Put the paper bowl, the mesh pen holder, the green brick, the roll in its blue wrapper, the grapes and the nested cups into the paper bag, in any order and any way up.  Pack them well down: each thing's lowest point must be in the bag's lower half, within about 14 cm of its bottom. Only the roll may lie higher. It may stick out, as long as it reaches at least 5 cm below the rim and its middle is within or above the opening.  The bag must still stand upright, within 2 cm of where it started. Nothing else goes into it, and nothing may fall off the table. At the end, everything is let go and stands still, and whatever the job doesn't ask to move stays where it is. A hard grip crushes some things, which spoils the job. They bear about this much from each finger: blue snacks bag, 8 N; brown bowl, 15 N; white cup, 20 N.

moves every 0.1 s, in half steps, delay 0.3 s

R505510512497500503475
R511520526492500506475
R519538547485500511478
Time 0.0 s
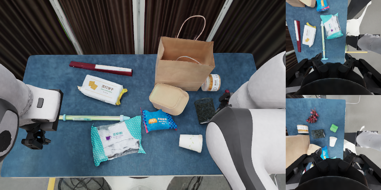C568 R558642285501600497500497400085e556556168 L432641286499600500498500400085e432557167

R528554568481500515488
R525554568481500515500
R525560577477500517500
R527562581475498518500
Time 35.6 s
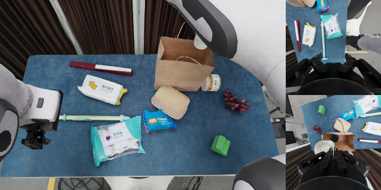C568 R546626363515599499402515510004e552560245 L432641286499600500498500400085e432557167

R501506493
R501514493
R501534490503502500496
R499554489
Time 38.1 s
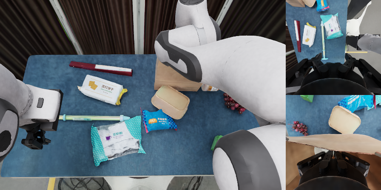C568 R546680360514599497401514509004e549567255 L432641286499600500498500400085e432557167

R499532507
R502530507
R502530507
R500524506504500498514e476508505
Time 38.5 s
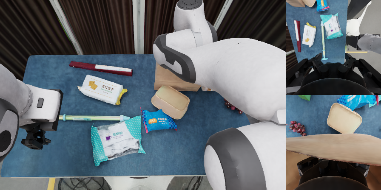C568 R545684360514599497401514510004e548568256 L432641286499600500498500400085e432557167

R499518507504500498511e476506503
R499514507506500497509
R499510507506500497500
R499510507
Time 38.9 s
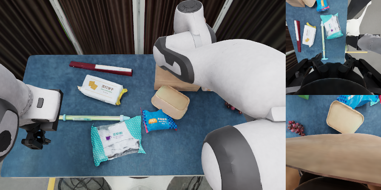C568 R546686360514599497402514511015e547569257 L432641286499600500498500400085e432557167

R502510507
R502510504
R500508503
R499504501
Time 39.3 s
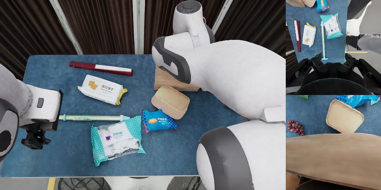C568 R546686361514599498402514511015e545570257 L432641286499600500498500400085e432557167

hold
hold
hold
hold
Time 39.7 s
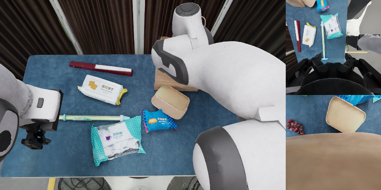C568 R546688361515599499402515510015e544570257 L432641286499600500498500400085e432557167

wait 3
R500478500
R500458500
R500420500
R500386497
R500354494
R501334493
R511336488499496501500
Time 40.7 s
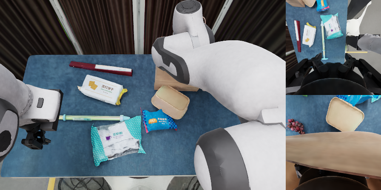C568 R545682362515599500402514511015e545568255 L432641286499600500498500400085e432557167

R521344486499492501500
R547378478502484507540
R569408471502478513540
R587450460505474518540
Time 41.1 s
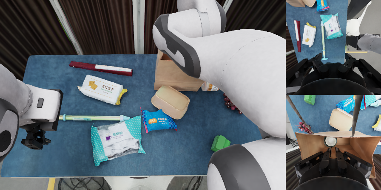C568 R545658363513599502401513512015e548562248 L432641286499600500498500400085e432557167

R598484448505472521540
R592502446508472521540
R586514443511470521539
R581518441514470521530
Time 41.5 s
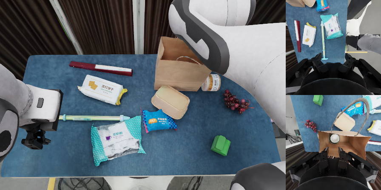C568 R556647361506600506400505502046e552558241 L432641286499600500498500400085e432557167

R575518441515470519521
R575520438515470519512
R575520438518468519500
R572522438518470519500
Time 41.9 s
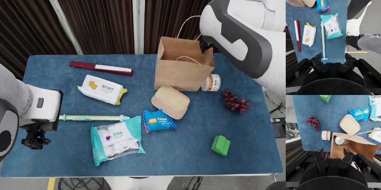C568 R570650356494599512401495489082e557555235 L432641286499600500498500400085e432557167

R572524438519470517500
R572526438521470516500
R569526441521470516500
R568528443523470516500
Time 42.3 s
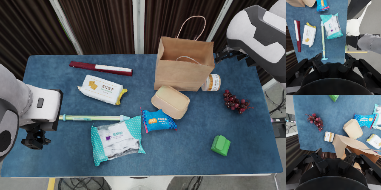C568 R582654349482597518404487476085e561553230 L432641286499600500498500400085e432557167

R567530444523470516500
R565532446525470514500
R564536447523470513500
R562540446523470513500
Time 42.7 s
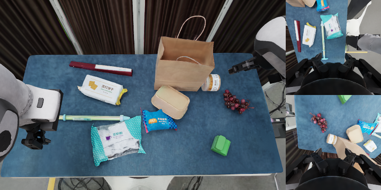C568 R594659342471592525409482463085e565553228 L432641286499600500498500400085e432557167

R558544450522470514500
R559550453523470516500
R560554454523470516500
R559556459525472514500
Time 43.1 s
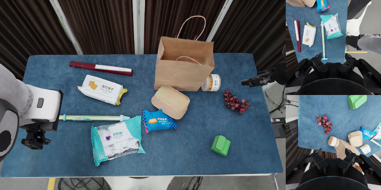C568 R604664334462587532415482450085e568553228 L432641286499600500498500400085e432557167

R559562462525472514500
R556564467528472514500
R555564472528472514500
R554570476529474513500
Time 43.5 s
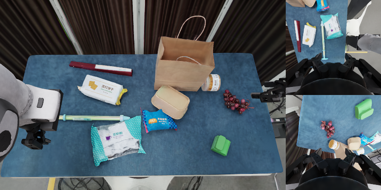C568 R613672326452580537423483439085e573556233 L432641286499600500498500400085e432557167

R551576479530474514500
R549576482530474514500
R540576488529476513500
R531570496527478511500
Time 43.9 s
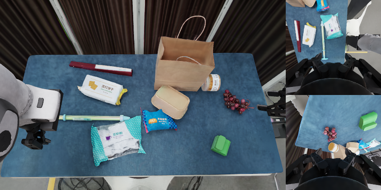C568 R621682320444571542430487429085e580561240 L432641286499600500498500400085e432557167

R521560503523480510500
R512548508520482510500
R509536511517486508500
R506528511516488509500
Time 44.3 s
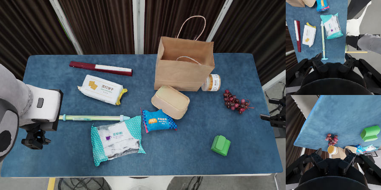C568 R627692316438564546437493423085e588568246 L432641286499600500498500400085e432557167

R503522511515490508500
R502518510515490508500
R503518508513490506500
R502518507513490506500
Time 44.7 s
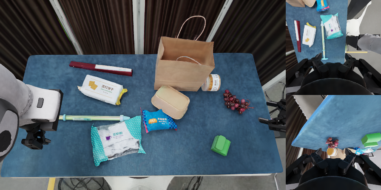C568 R628698316435560546440496420085e593573250 L432641286499600500498500400085e432557167

R502516507513492506500
R500510508512494508500
R499506510510494507500
R498500509507494507500
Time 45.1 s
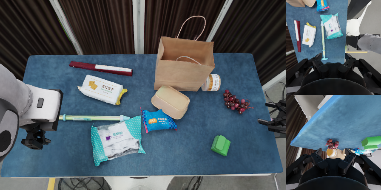C568 R629700315433558546442498419085e595576251 L432641286499600500498500400085e432557167

R496498510507494507500
R496496510507494507500
R496498510506494505500
R499500507504496504500
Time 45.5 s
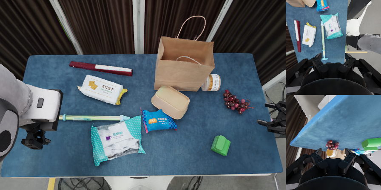C568 R629701315433557547442499418085e596578252 L432641286499600500498500400085e432557167

hold
hold
hold
hold
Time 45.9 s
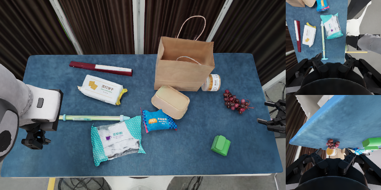C568 R629701317431554547443499418085e597578252 L432641286499600500498500400085e432557167

hold
R498498496
R498498496
R498498496
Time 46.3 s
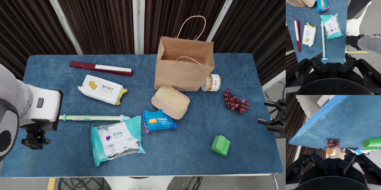C568 R629701317430554547444500417085e598579252 L432641286499600500498500400085e432557167

R498498496
R489506503
R481512509
R463528523500502500500
R452538532
R458540529
R460540529500506497500
R467538524498506496500
R471532523500508494500
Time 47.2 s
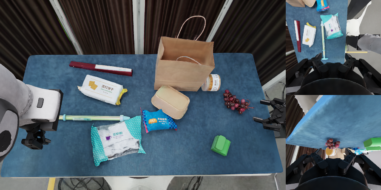C568 R623704320429553546445499416085e598580253 L432641286499600500498500400085e432557167

R476530521501508496500
R484522515501508496500
R486520512500506497500
R488520511500506497500
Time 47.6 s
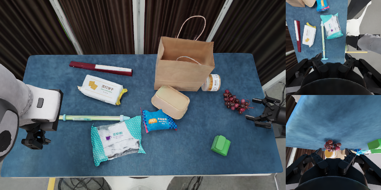C568 R619708323429553546445499417085e597581256 L432641286499600500498500400085e432557167

R486520512500506497500
R485522513500506494500
R485522513500506494500
R486520512500506494500
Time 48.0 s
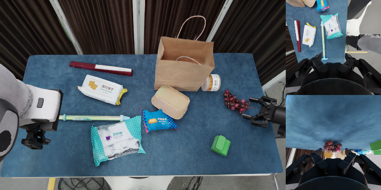C568 R617709325429553547445499417085e596582256 L432641286499600500498500400085e432557167

R489518509500506497500
R495514506500506497500
R497514503500506497500
R499512504500506497500
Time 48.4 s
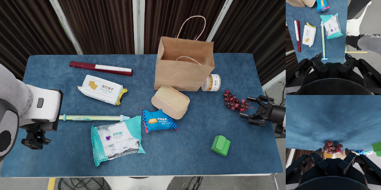C568 R615710326429553546445499417085e596582257 L432641286499600500498500400085e432557167

R499510504501506496460
R497510503500506497460
R497508500500504497460
R499504499499502499460
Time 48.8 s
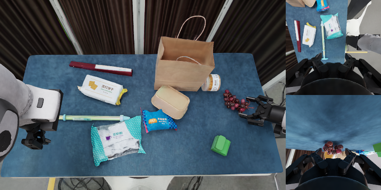C568 R615711326430553548444499417081e596583257 L432641286499600500498500400085e432557167

R500502497499500499463
R500500497499500499469
R500500497499500499469
R500500497499500499469
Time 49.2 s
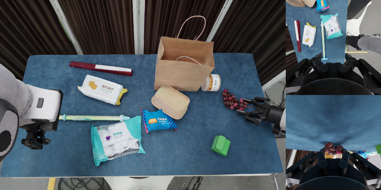C568 R615712327431553549442500418056e595583258 L432641286499600500498500400085e432557167

hold
hold
hold
hold
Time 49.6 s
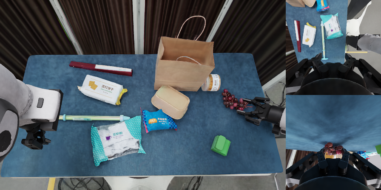C568 R615712327431554549442500418056e595583258 L432641286499600500498500400085e432557167

hold
hold
hold
hold
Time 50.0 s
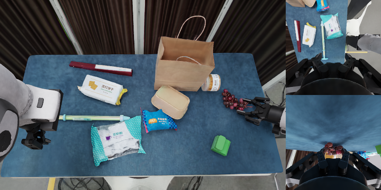C568 R615712327431554549442500418056e594582258 L432641286499600500498500400085e432557167

R500488497
R501478499
R499450499
R499422501
R492384503
R489356503
R478334504490502502490
R469324502483504504490
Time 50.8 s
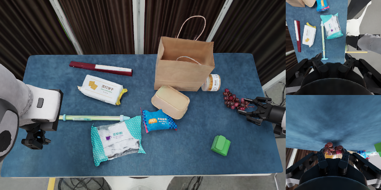C568 R615707326432555549442501419056e592578255 L432641286499600500498500400085e432557167

R456326501473508503490
R450332501465512500490
R442342502457518499490
R438348503455520497490
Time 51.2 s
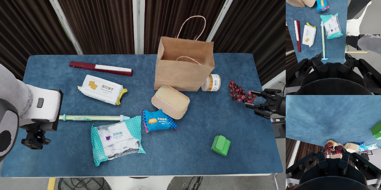C568 R613686328433557547440496420056e585567246 L432641286499600500498500400085e432557167

R430354506453522495490
R427360509453524495490
R420368514453526495490
R417376517453528492490
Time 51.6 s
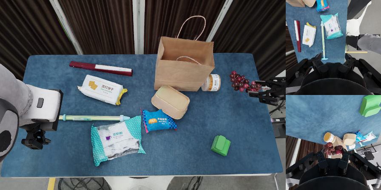C568 R605665330438568539433480428056e575556233 L432641286499600500498500400085e432557167

R411386524454530491490
R410392531453530490490
R406400542454530488490
R406406547454532485490
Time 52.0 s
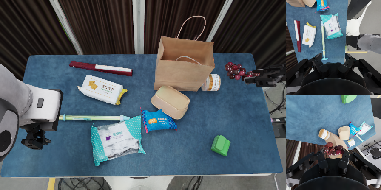C568 R591647333443577530425467443056e568551222 L432641286499600500498500400085e432557167

R413422548458530487490
R422434545461526486490
R434444540465524488490
R440452543465524488490
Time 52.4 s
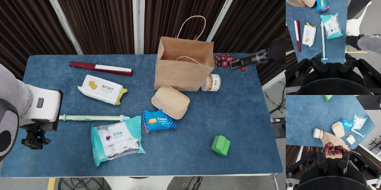C568 R575635339452585521416461462056e563550218 L432641286499600500498500400085e432557167

R441460547465524488490
R440466551467522486490
R436472556467522486490
R434476559468524485490
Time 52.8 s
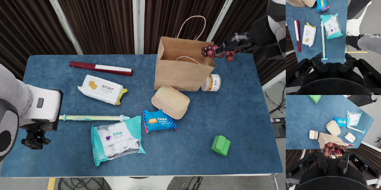C568 R563628343457589514411461478056e561550220 L432641286499600500498500400085e432557167

R435478560468524485490
R442480558471522484490
R453482555474520484490
R466486550478518486490
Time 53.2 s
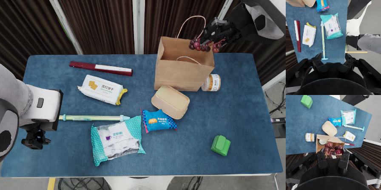C568 R550625349463593506407463492056e559552227 L432641286499600500498500400085e432557167

R475488542480516487490
R485488535482514490490
R492488530485512489490
R494488527488510489490
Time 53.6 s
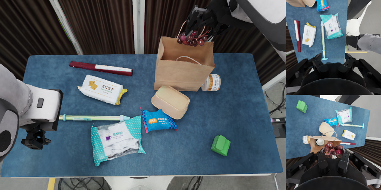C568 R541624354467594500406467503056e557555235 L432641286499600500498500400085e432557167

R495488523488508489490
R494488522490508491490
R494488522490508491490
R495488520490508491490
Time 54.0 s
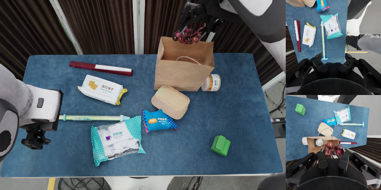C568 R538624357469595497405469508056e556557239 L432641286499600500498500400085e432557167

R501488517491506492490
R506488514493506493490
R512490511494504495490
R513490509494504495490
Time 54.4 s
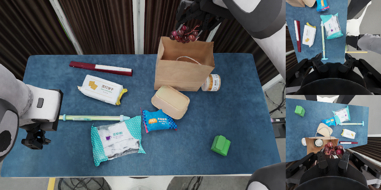C568 R535624358470595495405471510056e555558242 L432641286499600500498500400085e432557167

R515488508494504495490
R515488508494504495490
R513488509497504494490
R509488511
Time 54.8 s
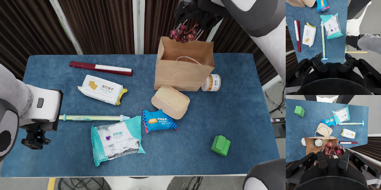C568 R535624359471595494405472511056e555559243 L432641286499600500498500400085e432557167

R503490508
R500494503
hold
hold
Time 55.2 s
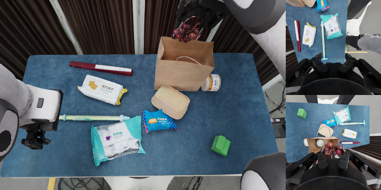C568 R537623360473596493404474513056e555560245 L432641286499600500498500400085e432557167

hold
hold
R501512499
R503522497
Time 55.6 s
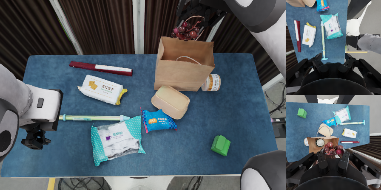C568 R537622360473596493404474513056e555560245 L432641286499600500498500400085e432557167

R503546497
R506570497
R504592498
R503604497
R501596496
R500596494
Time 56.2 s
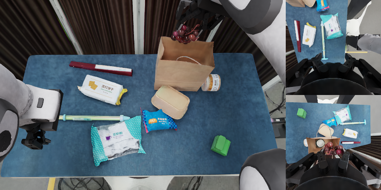C568 R537629360473596492404475515056e555561246 L432641286499600500498500400085e432557167

R500594494506496503490
R500594494506496503490
R497598494504498504490
R497600494504498504490
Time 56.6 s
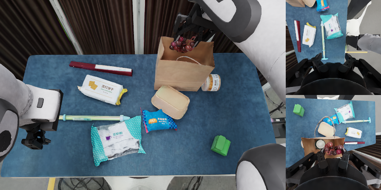C568 R538643360474596492404476515056e555562248 L432641286499600500498500400085e432557167

R496600496504498504490
R493600496506498505490
R491600498506498505490
R491584498506498505490
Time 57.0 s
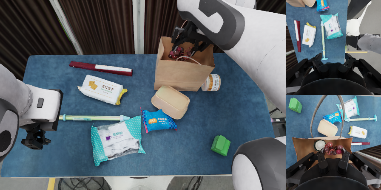C568 R538658360475596491404477515056e554564251 L432641286499600500498500400085e432557167

R490576496506498505490
R489566498506498505490
R489556498506498505490
R490538499506498505490
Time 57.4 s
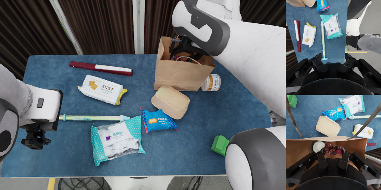C568 R538671360475596491404477515056e554566254 L432641286499600500498500400085e432557167

R492532500506498505490
R492528500507498504490
R492528500507498504490
R491528498507498504490
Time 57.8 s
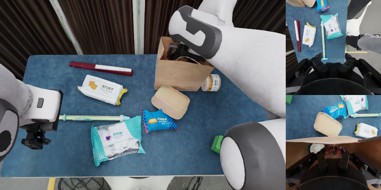C568 R537678360475596490404476515056e554568257 L432641286499600500498500400085e432557167

R491526498506498505490
R491524498506500505490
R493524499504500504490
R494524497506500503490
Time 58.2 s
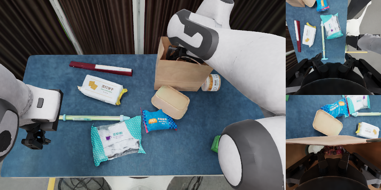C568 R536681360474596491404476515056e553569258 L432641286499600500498500400085e432557167

R494520497506498503490
R496514499506498503514
R496510499507498504514
R496506499507498504514
